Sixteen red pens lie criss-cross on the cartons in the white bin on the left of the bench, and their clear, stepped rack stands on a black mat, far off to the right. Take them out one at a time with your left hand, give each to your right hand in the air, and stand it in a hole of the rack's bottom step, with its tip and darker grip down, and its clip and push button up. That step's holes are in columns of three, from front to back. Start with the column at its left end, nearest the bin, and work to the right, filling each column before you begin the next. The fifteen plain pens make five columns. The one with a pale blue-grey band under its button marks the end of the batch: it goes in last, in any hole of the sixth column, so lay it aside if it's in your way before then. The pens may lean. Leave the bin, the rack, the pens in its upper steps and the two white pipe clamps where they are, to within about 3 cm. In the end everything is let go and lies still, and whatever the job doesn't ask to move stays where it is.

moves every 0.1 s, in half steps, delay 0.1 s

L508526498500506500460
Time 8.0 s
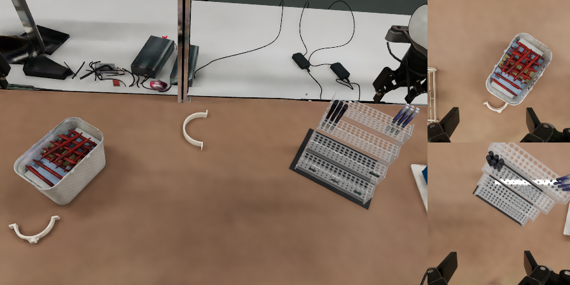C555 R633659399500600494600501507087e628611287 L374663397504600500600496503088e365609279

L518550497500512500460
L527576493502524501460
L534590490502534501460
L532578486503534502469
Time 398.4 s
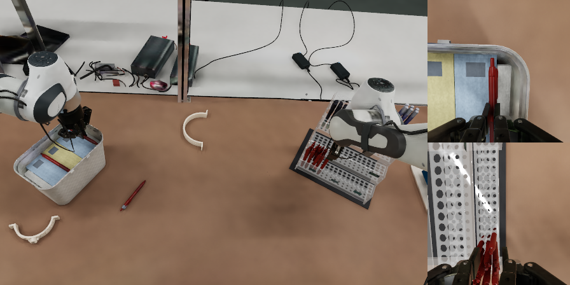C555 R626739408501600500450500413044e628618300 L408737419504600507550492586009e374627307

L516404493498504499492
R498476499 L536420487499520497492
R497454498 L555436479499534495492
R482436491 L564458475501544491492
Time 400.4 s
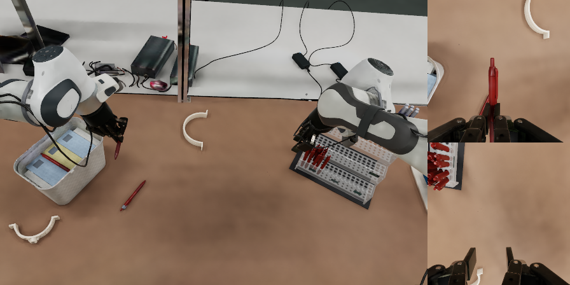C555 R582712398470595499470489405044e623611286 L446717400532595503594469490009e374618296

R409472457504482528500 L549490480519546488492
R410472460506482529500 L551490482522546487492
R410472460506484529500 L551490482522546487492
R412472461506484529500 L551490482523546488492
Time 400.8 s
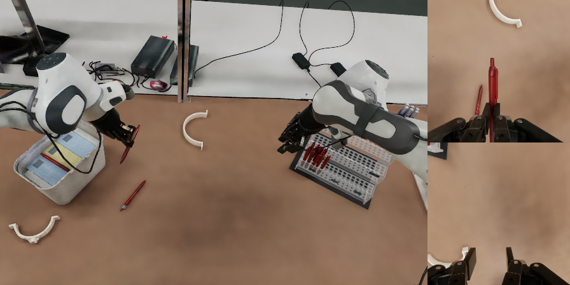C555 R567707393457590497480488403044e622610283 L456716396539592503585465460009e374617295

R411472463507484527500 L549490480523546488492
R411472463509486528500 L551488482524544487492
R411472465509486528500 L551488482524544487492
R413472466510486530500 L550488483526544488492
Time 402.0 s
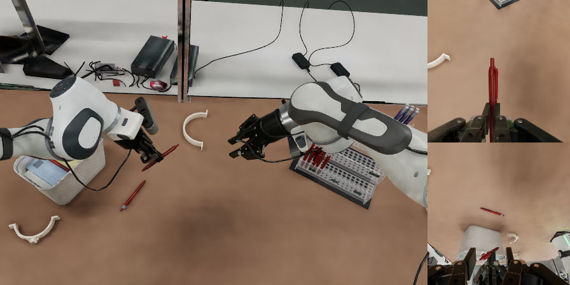C555 R526695380428569495504496400044e618609280 L480713383556583503528484405009e374617293

R410514486509498517500 L570490488531540484492
R422526493504498512500 L573488488524532484492
R438534502504500509500 L572488489518522485492
R453534509502500508500 L564486494513516487492
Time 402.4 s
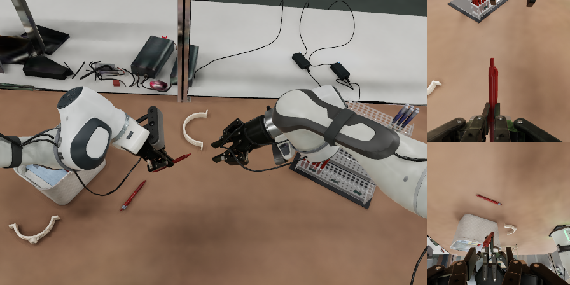C555 R516696377426567495505499400044e616610280 L488713378560580503510495401009e374617295

R465528516502502508500 L552488499509510489492
R466524517502502508500 L537490508505504491492
R465520519502502508500 L527490514504502493492
R464518518502502508500 L520490517503500495492
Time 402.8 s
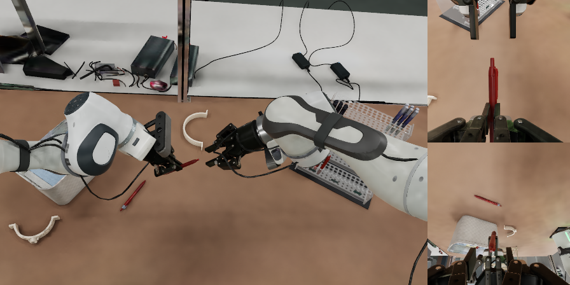C555 R512700376426567495505499400044e614611282 L493713376562578502504499400009e374618296

R464516518502502508500 L516490519
R465516519501502510500 L516490519
R465514519501500510500 L516490519
R468516518502500508500 L516490516
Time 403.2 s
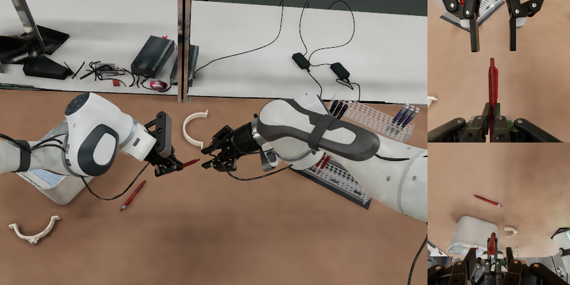C555 R510702376426567495505499400044e614611284 L493712376563578503504500400009e375618296

R470514519502502508500 L515492514
R473510519502502508500 L511496509
R477506519502502508500 L506498506
R480504518501502510500
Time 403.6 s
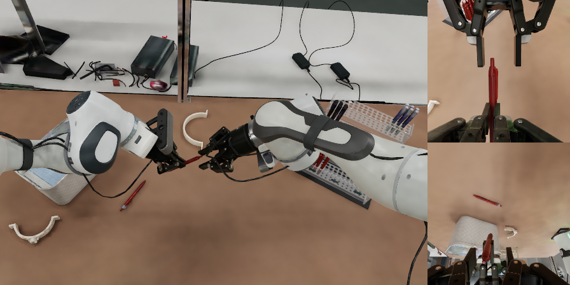C555 R508703376426567495506499400044e613612285 L495711378564577503505500400009e375619298

R481504519501502510500
R482504517500502507500
R485506517
R490504513
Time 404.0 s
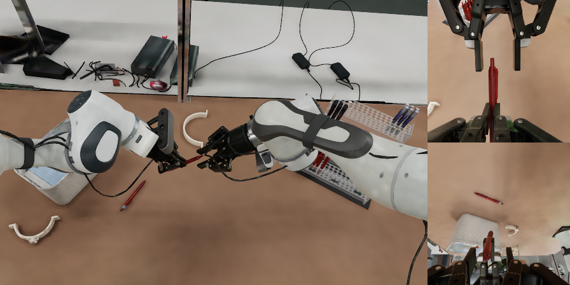C555 R507703377425566496505500400044e613612286 L496711378564576503504500400009e375620299

R495500509 L497500498
L496500500
R503496499 L496500500
R505496496 L496500500
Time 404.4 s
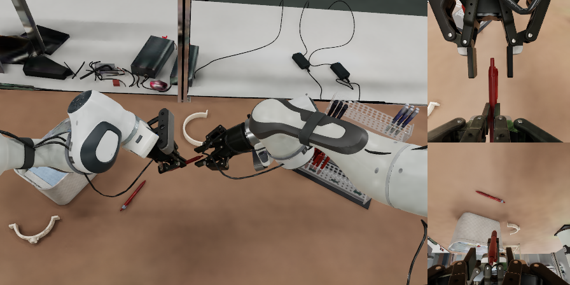C555 R505704379424564496505500400044e612613289 L496711378564576503504500400009e375620299

R503498495 L496500500
R503498495 L496500500
R505498496 L496500500
R505498496 L497500498
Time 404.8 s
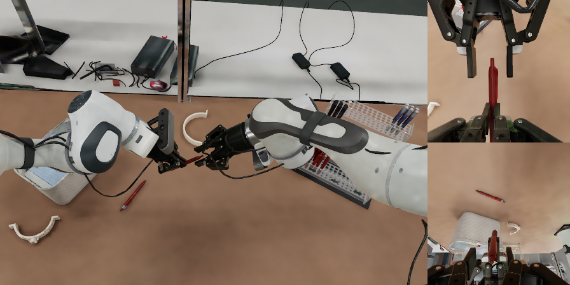C555 R505704379424564496505500400044e612613289 L496711378564577503504500400009e375620299

R505498496 L497500498
R505498496 L497500498
R503498495
R503498495500500500460
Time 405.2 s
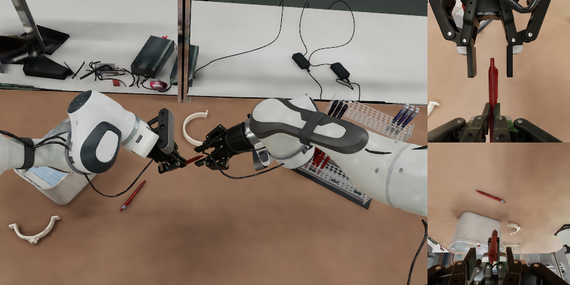C555 R505704379424564496505500400044e612613289 L496711378564577503504500400009e375620299

R503498495500500500460
R503498495500500500460
R503498495500500500474
R505498496500500500489
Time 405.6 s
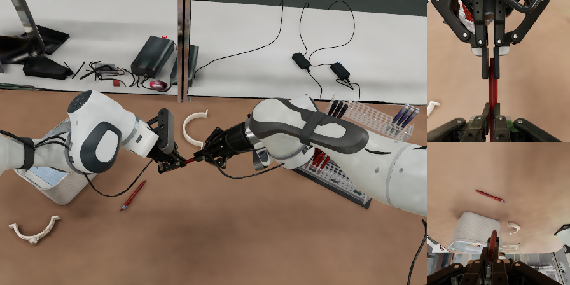C555 R505704379424564496505500400009e612613288 L496711378564577503505500400009e375620299

R505500496500500500491 L498502496
R505500496500500500491 L498502496
R505500496500500500491 L497502498
R504500498 L497502498
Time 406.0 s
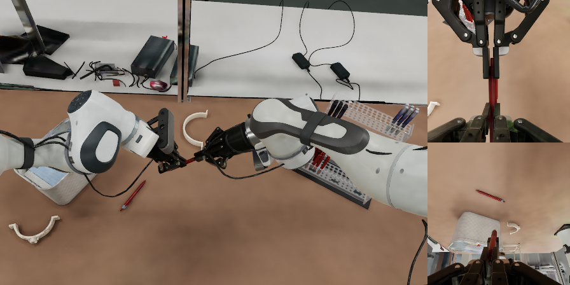C555 R505704378423564496504500400009e612613288 L496711378564577503505500400009e375620298

L496502500
L495502501
L495504501
L495504501
L496502502
L496502502
L496502502
L496502502
L496502502
L496502502
L496502502
L496502502
L496502502
L496502502
L496502502
L496502502
L496502502500500500517
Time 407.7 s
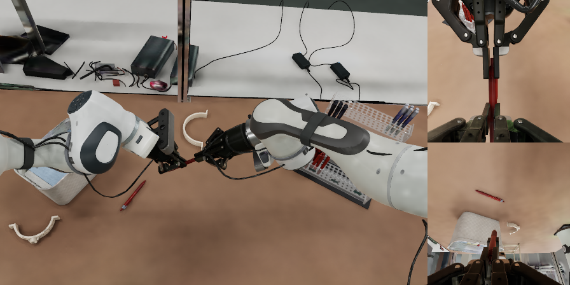C555 R505704378423564496505500400009e612613288 L496711378564577503504500400009e375620298

L496502502500500500517
L483492501500500500517
L478476498498500499507
R514488497 L468464495
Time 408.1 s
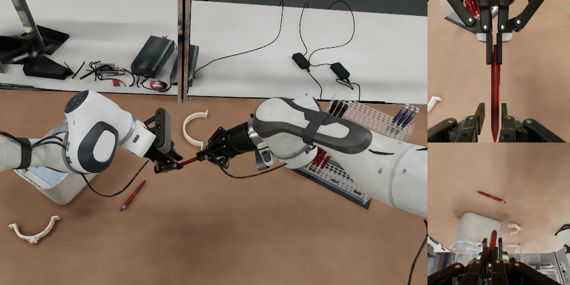C555 R507703379423564497504500400009e613613287 L492712379563577504506500400025e374619298

R534476497 L460456490
R565472504499500495491 L455462489501506498500
R585474509496504488491 L455470489503508499500
R593480512494504483491 L461476491504508500500
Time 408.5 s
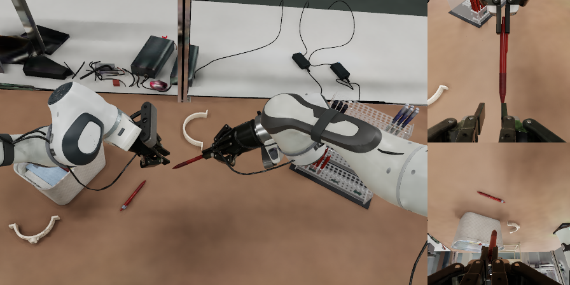C555 R513700380423564496504499400009e614611285 L482710382561579504506500400025e370616294

R594488510491510476491 L468480490504510500500
R592492511489512472491 L472484492505512503500
R589496511486514468491 L472484492505514503500
R559498507490512478491 L491482492504512500500
